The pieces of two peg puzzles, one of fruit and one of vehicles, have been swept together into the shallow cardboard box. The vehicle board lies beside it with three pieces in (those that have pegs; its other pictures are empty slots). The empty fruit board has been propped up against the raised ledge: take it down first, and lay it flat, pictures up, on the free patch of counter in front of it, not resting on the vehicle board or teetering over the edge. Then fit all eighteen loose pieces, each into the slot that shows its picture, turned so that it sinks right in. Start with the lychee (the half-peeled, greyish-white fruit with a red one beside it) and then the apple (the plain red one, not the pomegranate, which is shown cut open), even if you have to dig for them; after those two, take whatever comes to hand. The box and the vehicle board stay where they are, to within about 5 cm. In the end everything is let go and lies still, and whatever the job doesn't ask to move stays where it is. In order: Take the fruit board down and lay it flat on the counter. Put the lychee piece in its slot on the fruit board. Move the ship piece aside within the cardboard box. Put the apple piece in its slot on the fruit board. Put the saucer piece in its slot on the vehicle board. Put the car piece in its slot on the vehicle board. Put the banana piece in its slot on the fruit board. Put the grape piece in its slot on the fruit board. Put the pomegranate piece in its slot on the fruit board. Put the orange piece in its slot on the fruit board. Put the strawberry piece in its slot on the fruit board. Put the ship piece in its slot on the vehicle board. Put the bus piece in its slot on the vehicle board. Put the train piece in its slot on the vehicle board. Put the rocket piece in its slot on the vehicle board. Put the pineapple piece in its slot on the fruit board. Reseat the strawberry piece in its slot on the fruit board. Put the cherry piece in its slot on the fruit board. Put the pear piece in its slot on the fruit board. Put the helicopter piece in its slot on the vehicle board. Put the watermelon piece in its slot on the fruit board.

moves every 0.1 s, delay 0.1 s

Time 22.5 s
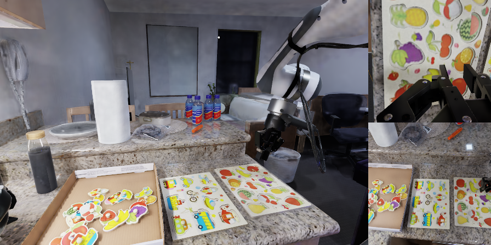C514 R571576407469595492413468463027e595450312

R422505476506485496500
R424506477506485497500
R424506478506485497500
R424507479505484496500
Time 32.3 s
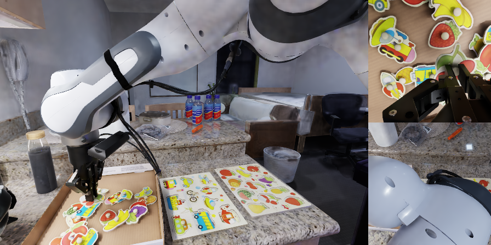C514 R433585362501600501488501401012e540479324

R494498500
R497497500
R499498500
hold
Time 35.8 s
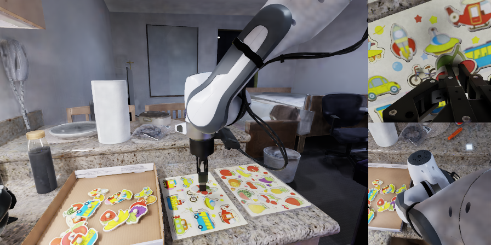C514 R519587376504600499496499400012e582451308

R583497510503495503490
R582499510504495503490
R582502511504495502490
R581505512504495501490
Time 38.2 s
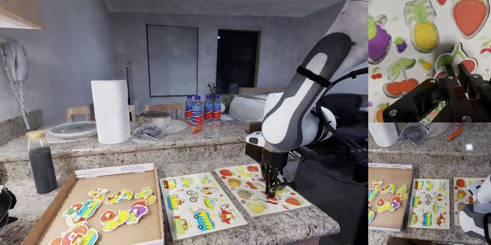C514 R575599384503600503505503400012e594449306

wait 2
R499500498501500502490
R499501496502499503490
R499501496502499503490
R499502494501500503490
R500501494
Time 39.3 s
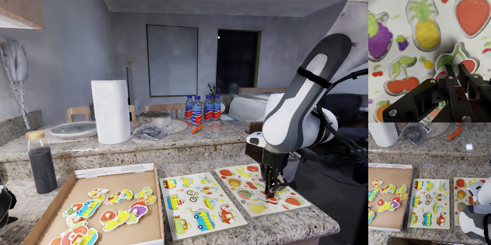C514 R575599384501600505506505400012e594449306

R499499496
R498498498
R497497498
R498497499
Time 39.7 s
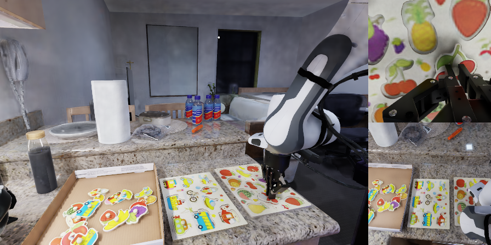C514 R575600383500600505506505400012e595449306

R499498499
hold
hold
hold
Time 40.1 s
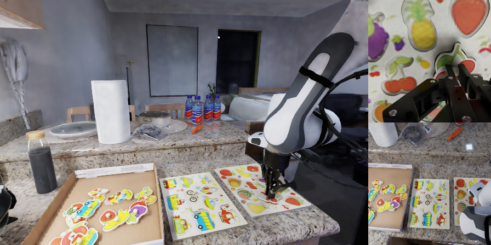C514 R574599383500600505506505400012e595449305

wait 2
R500503500
R500506501
R500506501
R500506501
R500506502
R500506502
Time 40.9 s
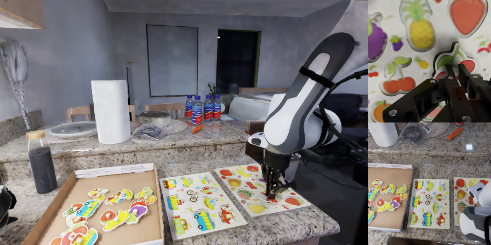C514 R574599383500600505505505400012e595449305

R500505503
R500505503
R500505503
R500503502
R500503502
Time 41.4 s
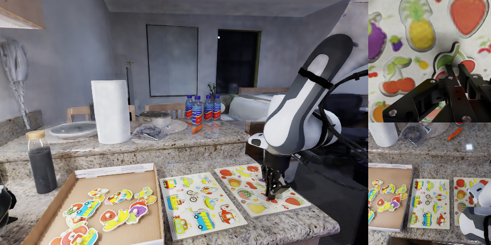C514 R574600383500600505506505400012e595449306

R500503502
R500503502
R500503502
R500503502
R501503502
R500502502
R500500502
hold
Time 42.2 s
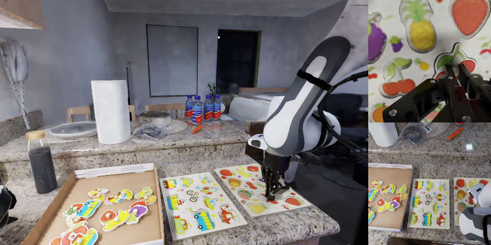C514 R574601383500600505506505400012e594449307

hold
hold
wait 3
R500499499500500500514
R500499499500500500514
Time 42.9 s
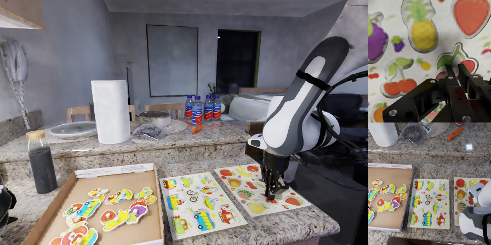C514 R574601383500600505506505400012e594449308

R500499499500500500514
R500499500500500501506
hold
hold
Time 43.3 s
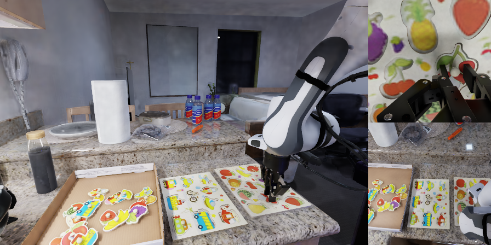C514 R575601383500600505506505400026e594449308

hold
hold
hold
hold
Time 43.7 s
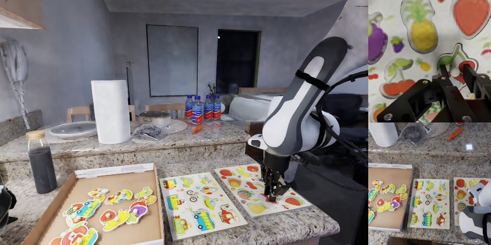C514 R575601383499600505506505400026e594449308

hold
R500492500
R500486500
R497474498500499500500
R494464496500498500500
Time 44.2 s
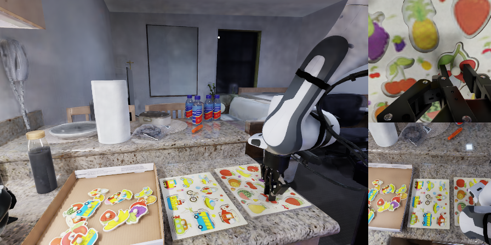C514 R574600384499600505506505400026e595449306

R478461490501493499500
R464460483501489499500
R447468476502484499500
R438475471502482499500
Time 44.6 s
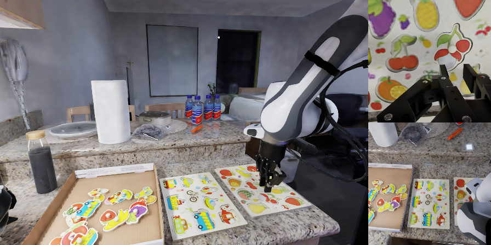C514 R567590382498600505513506401026e598448297

R433483468502481499500
R432489467501481499500
R432494468501481499500
R432496470501482499500
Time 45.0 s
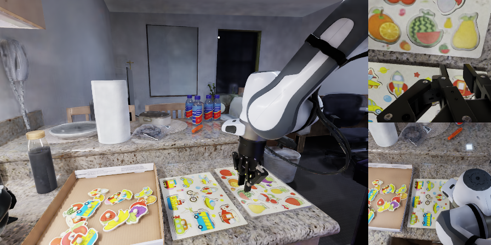C514 R546585374496600507535508407026e600448292

R431499472501482499500
R429502474501481498500
R428505476501481498500
R426507477501481498500
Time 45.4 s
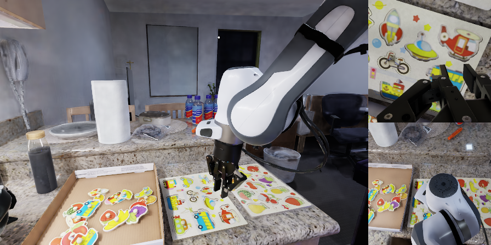C514 R525583364494599508555511417026e596448294

R425508478501481499500
R424508478501480499500
R423509478502479499500
R422509479503479499500
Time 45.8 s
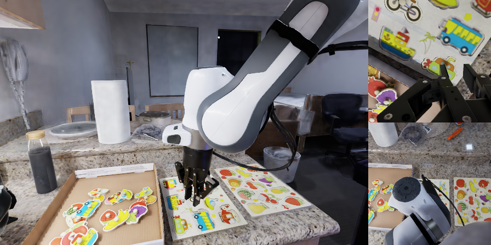C514 R504583356492599508571511430026e587449299

R422509479503479499500
R422509480503479499500
R422510480503478499500
R422510480503478498500
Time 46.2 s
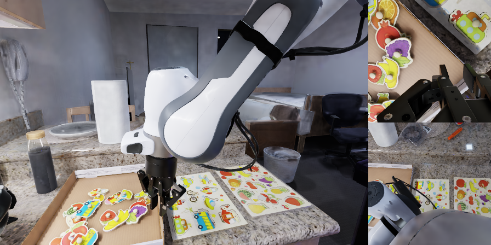C514 R481584347490599509584514448026e576451304

R423510479504478498500
R423509479504479497500
R427509480504480497500
R431509482503481497500
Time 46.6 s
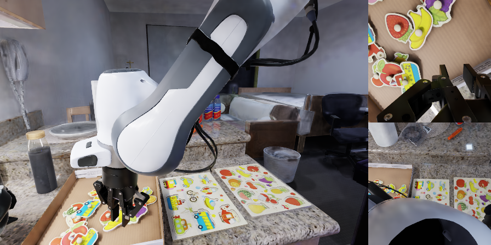C514 R460585340487599510594515468026e563456308

R441508486503484497500
R449508490503487498500
R462507494502491498500
R473506497502493498500
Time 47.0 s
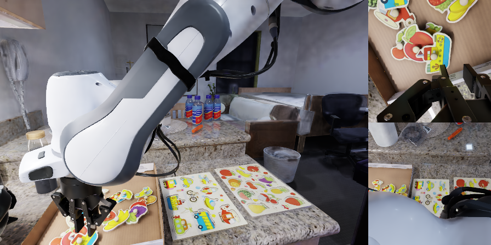C514 R443586334486599510598515484026e554462311

R484505500502496498500
R490503502502498498500
R495502502
R497502502
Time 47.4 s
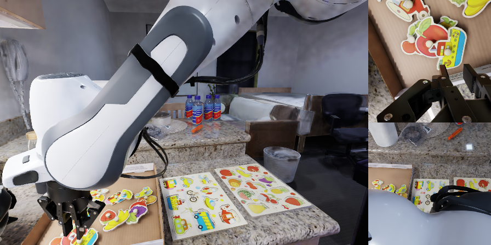C514 R439586333486599510598515488026e550465312

R497502501
R498502501
R498502501
R498502501
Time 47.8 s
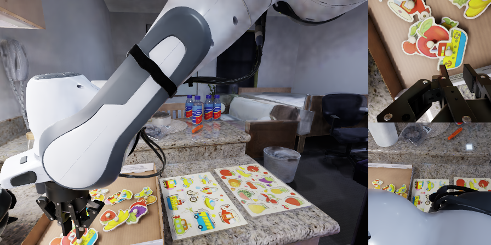C514 R438586334487599511599514490026e549465312

hold
hold
hold
hold
